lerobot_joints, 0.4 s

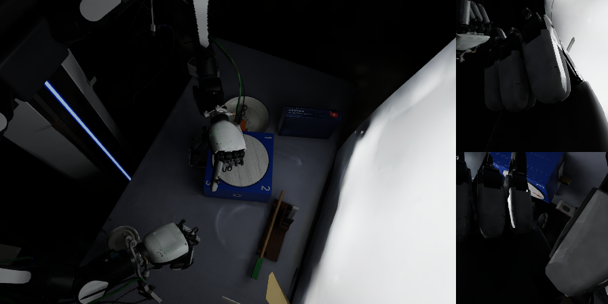R joints -41 -39 59 -50 41 -39, 406 -207 125, -17 24 -96, -52 -85 -13, 88, tips 39 129 73, 44 12 81, 26 77 10, 41 75 -2, 54 74 -18. L joints 37 -60 51 -3 -45 41, 380 1 182, -35 -89 -27, 83 -44 35, 88, tips 34 -126 78, 35 -12 82, 23 -72 14, 36 -75 1, 53 -72 -12. Camera 560 -223 948, -18 37 -91, 90 44 0
{"right_j1.pos": -41.3, "right_j2.pos": -39.3, "right_j3.pos": 58.7, "right_j4.pos": -49.7, "right_j5.pos": 40.6, "right_j6.pos": -39.0, "right_grip.pos": 94, "right_thumb_x.pos": 38.9, "right_thumb_y.pos": 128.9, "right_thumb_z.pos": 73.1, "right_index_x.pos": 43.6, "right_index_y.pos": 12.0, "right_index_z.pos": 80.7, "right_middle_x.pos": 25.6, "right_middle_y.pos": 77.5, "right_middle_z.pos": 10.5, "right_ring_x.pos": 41.0, "right_ring_y.pos": 74.8, "right_ring_z.pos": -2.4, "right_little_x.pos": 54.0, "right_little_y.pos": 73.6, "right_little_z.pos": -18.2, "left_j1.pos": 37.0, "left_j2.pos": -59.7, "left_j3.pos": 50.6, "left_j4.pos": -3.4, "left_j5.pos": -45.2, "left_j6.pos": 41.1, "left_grip.pos": 94, "left_thumb_x.pos": 33.6, "left_thumb_y.pos": -126.1, "left_thumb_z.pos": 78.1, "left_index_x.pos": 35.4, "left_index_y.pos": -11.6, "left_index_z.pos": 82.4, "left_middle_x.pos": 23.4, "left_middle_y.pos": -72.4, "left_middle_z.pos": 14.5, "left_ring_x.pos": 36.4, "left_ring_y.pos": -74.7, "left_ring_z.pos": 0.7, "left_little_x.pos": 52.6, "left_little_y.pos": -72.3, "left_little_z.pos": -11.8}

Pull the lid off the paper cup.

{"right_j1.pos": -43.7, "right_j2.pos": -33.8, "right_j3.pos": 57.7, "right_j4.pos": -61.1, "right_j5.pos": 51.4, "right_j6.pos": -34.7, "right_grip.pos": 100, "right_thumb_x.pos": 39.0, "right_thumb_y.pos": 128.5, "right_thumb_z.pos": 73.1, "right_index_x.pos": 43.6, "right_index_y.pos": 12.0, "right_index_z.pos": 80.7, "right_middle_x.pos": 25.6, "right_middle_y.pos": 77.5, "right_middle_z.pos": 10.5, "right_ring_x.pos": 41.0, "right_ring_y.pos": 74.8, "right_ring_z.pos": -2.4, "right_little_x.pos": 54.0, "right_little_y.pos": 73.5, "right_little_z.pos": -18.2, "left_j1.pos": 31.9, "left_j2.pos": -68.8, "left_j3.pos": 60.9, "left_j4.pos": 13.1, "left_j5.pos": -42.0, "left_j6.pos": 26.4, "left_grip.pos": 100, "left_thumb_x.pos": 33.7, "left_thumb_y.pos": -125.6, "left_thumb_z.pos": 78.2, "left_index_x.pos": 35.5, "left_index_y.pos": -12.0, "left_index_z.pos": 82.4, "left_middle_x.pos": 23.4, "left_middle_y.pos": -72.4, "left_middle_z.pos": 14.5, "left_ring_x.pos": 36.4, "left_ring_y.pos": -74.7, "left_ring_z.pos": 0.7, "left_little_x.pos": 52.6, "left_little_y.pos": -72.3, "left_little_z.pos": -11.8}
